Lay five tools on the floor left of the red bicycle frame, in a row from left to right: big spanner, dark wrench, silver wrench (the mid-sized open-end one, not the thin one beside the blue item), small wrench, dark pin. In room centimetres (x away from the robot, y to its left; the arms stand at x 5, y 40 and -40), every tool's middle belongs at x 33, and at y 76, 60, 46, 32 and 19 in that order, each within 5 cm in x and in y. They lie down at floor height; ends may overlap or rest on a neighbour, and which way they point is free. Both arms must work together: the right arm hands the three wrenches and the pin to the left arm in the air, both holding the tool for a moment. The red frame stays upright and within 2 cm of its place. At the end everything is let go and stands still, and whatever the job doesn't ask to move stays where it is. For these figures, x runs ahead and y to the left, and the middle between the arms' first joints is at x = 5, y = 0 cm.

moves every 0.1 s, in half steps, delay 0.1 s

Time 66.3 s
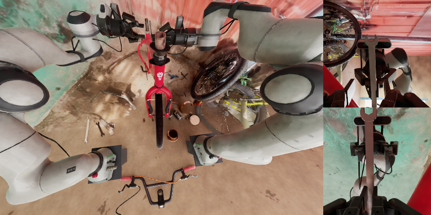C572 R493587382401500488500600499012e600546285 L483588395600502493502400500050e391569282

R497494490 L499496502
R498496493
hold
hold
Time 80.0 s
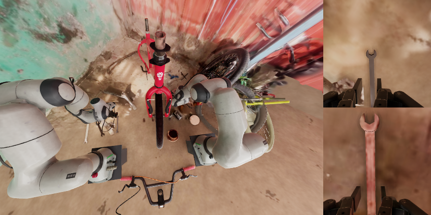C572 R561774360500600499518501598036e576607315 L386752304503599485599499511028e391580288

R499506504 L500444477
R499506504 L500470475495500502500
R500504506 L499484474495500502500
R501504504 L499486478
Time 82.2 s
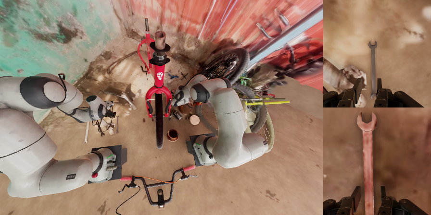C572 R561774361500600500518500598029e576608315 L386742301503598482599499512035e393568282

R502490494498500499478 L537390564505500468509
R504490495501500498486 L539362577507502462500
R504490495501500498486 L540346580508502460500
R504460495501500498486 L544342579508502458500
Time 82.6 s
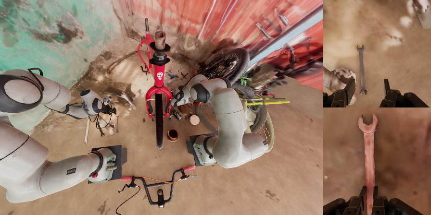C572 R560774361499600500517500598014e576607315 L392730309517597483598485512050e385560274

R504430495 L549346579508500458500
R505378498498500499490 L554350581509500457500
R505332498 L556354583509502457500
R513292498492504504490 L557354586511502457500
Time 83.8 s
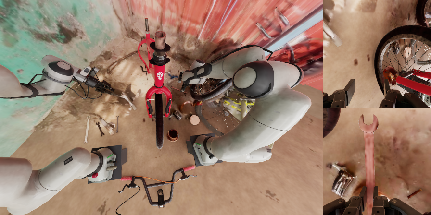C572 R568709370484598485530519593014e600560300 L414667340568572488573432511050e381544253

R495296520477518530490 L567352600514500454500
R481296525475520534490 L568356602512498453500
R470296530474522538490 L569360605510498453500
R453298532471526541490 L572364608510498453500
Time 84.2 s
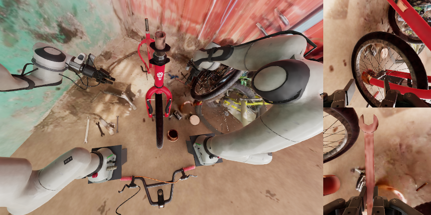C572 R570680373470592475537535586014e605551292 L423646351580559490559420508050e381545254

R441300534468530542490 L574364609508498452500
R422306536465532545490 L578364610508498454500
R406310537464534547490 L582366610506496453500
R390320535462534548490 L586368611505496455500
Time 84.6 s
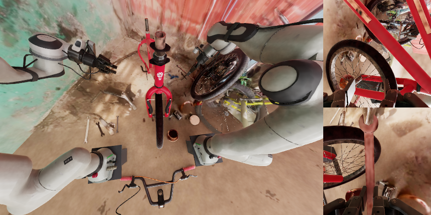C572 R565651377450580467541555572014e609550290 L434628362590543492544410505050e378548258

R380332538461534550490 L590370610507498456500
R370346537461534552490 L592370611507498456500
R365356535461534552490 L590368610507498456500
R360364531459534551490 L589370610505498455500
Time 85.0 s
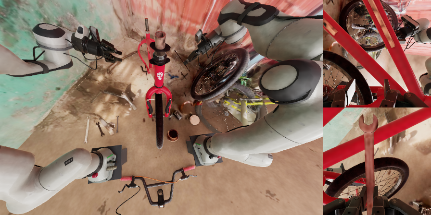C572 R549627381428560466539576552014e610551291 L448612374596528493528404503050e378554265

R358364529459534551490 L585370608505498455500
R357364526459534551490 L579384600504498459500
R360364525459536551490 L573396594505496462500
R360368525459538549490 L567418581502496469500
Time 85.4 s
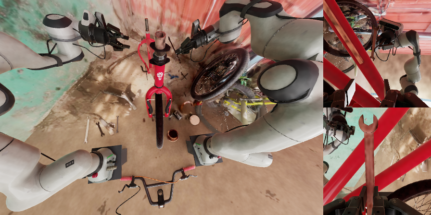C572 R529609385411534470526592529014e609552292 L462596385599513492513401501050e380561273

R360372523460538547490 L564434571503494473500
R358390511465534539490 L563452562503492480500
R353406503470530532490 L567462557502492484500
R369438494481520519490 L563470550501492485500
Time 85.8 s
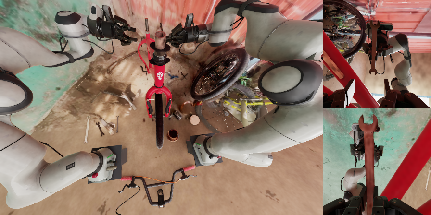C572 R509592389402507482506600507014e607551292 L473590390599506491506400500050e384567279

R384462487488512509490 L560472547500492487500
R427476491494508504490 L535474544500490487500
R462480499496508505490 L515474541500490487500
R485480505496508505490 L497474539500490487500
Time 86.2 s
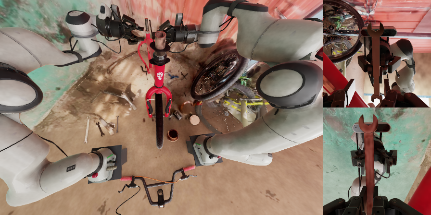C572 R493588386401502485502600501014e602550290 L483590391599505490505400500050e388568281

R495480509498508506490 L489474537500490487500
R495480507499508504490 L489476537500490487500
R494480506499508504490 L490476535500492487500
R495484502499506502490 L492482529500494489500
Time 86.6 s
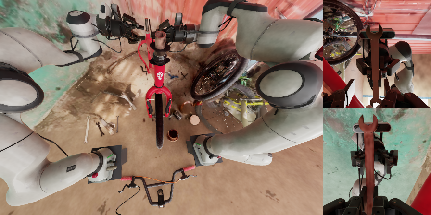C572 R493587387401501486501600500014e602550290 L483589393600504492504400500050e389569282

R494490498 L495486520500496494500
R495496496 L498492512
R497500497 L501496503
R498504499
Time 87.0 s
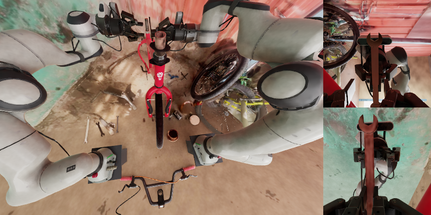C572 R492585388401500488500600500014e601549289 L482587396600500495500400500050e388571283

L501500496
L501500496
hold
hold
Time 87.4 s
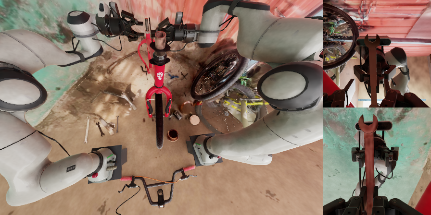C572 R492585387401501489501600500014e601548289 L482586396600499495499400500050e389572283

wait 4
L517500506
L535498516
L551498518
L563500520
L553508519
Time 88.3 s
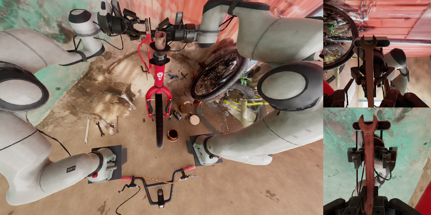C572 R492585387401501489501600500014e601548289 L486585397600500495500400500050e391572284

L540514518
L520518516
L505518515
L497516514
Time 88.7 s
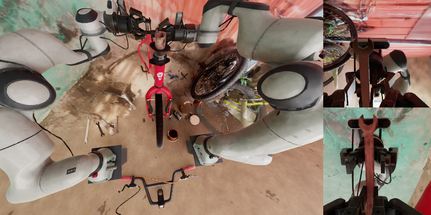C572 R492586387401501489501600500014e601548289 L493584398600500495500400501050e394573285

L494516511
R497496501 L495514507502502501460
R498496499 L497514501502502501460
L499514497502502501460
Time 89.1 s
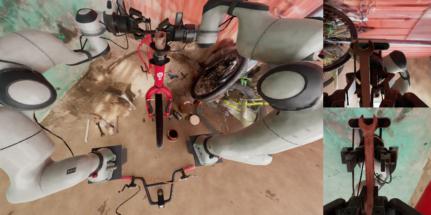C572 R492586387401500489500600500014e601548289 L492584398600499495499400500042e394573285

L499514496502502501467
L499512496502502501481
R501506498 L500510494502502501486
R501506498 L500510494502502501486
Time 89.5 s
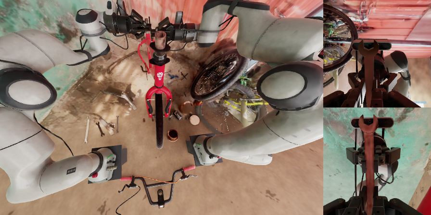C572 R492585388401500489500600500014e601549289 L492585399600500496500400501014e394573285

R501506498 L500510494502502501486
R501506498 L500510494
R501504498 L500510494
R501504498 L500508494
L500508494
L500506494
L500504494
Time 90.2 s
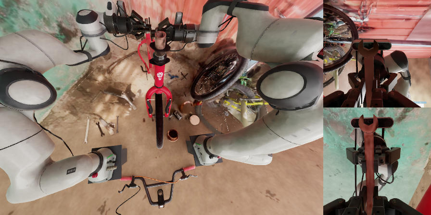C572 R492585388401500488500600500014e601549289 L492586398600500496500400501014e394573285

L500504494
L502502494
L502502494
L501502496
